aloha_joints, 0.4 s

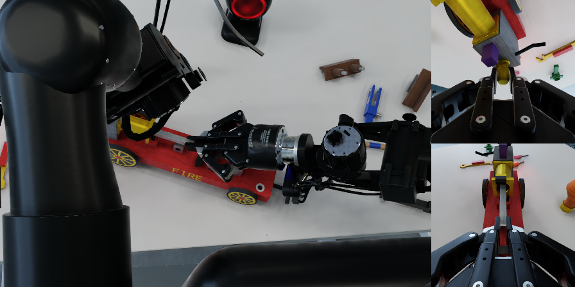R joints 55 -12 -4 75 64 2 -4, 362 74 92, 29 81 -51, 94 -34 -2, 10. L joints -109 7 56 -89 -28 22 33, 427 243 134, 38 33 -86, -65 76 0, 21. Camera 3 197 883, 41 -18 -89, -9 -98 16
[-1.910, 0.117, 0.969, -1.546, -0.490, 0.392, 0.583, 0.23, 0.955, -0.209, -0.071, 1.308, 1.121, 0.028, -0.066, 0.12]

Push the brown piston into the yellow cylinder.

[-1.907, 0.118, 0.966, -1.549, -0.489, 0.387, 0.580, 0.00, 0.962, -0.168, -0.065, 1.271, 1.129, 0.019, -0.067, 0.00]
